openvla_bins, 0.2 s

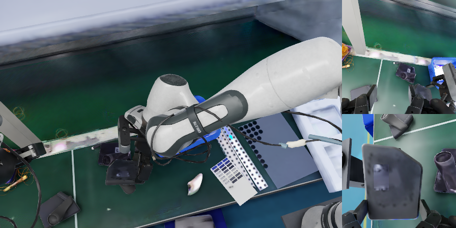R -108 179 930, -33 75 57, -17 -64 75, 85. L -326 96 685, 8 -4 100, 92 -39 -9, 56. Camera 1045, 0 -46 -89

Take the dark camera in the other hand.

132 122 122 110 126 150 130 139 129 138 131 153 116 161
